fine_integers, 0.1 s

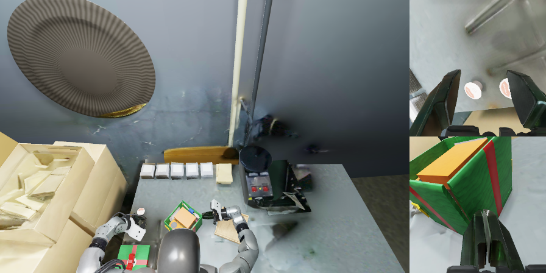R 290 -57 67, 3 96 -28, 94 -12 -32, 0. L 260 241 85, 28 -36 -89, -73 52 -44, 50. Camera -50 -46 1071, 66 -4 -75, -4 -100 1
29038,-5660,6721,-16078,-10953,-8595,0,25976,24138,8520,-13260,26545,-6974,4984

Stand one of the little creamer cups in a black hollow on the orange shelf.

29032,-5652,6719,-16086,-10963,-8595,0,25728,25914,9142,-8367,27201,-4522,5636
